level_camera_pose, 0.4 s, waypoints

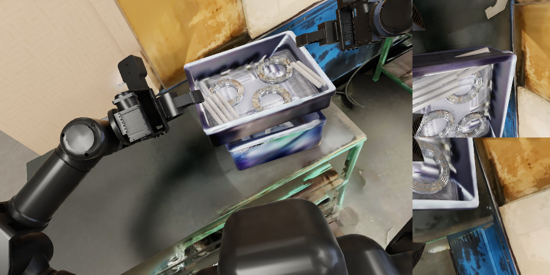R 159 611 684, -36 68 64, 93 25 26, 94. L -197 559 474, 21 74 64, 94 -33 7, 94. Camera 875, -21 82 53, 97 25 0
R540653421464568564593525526094 L451640369521574564594467507094

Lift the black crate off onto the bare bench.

L452642367519577561595469509094
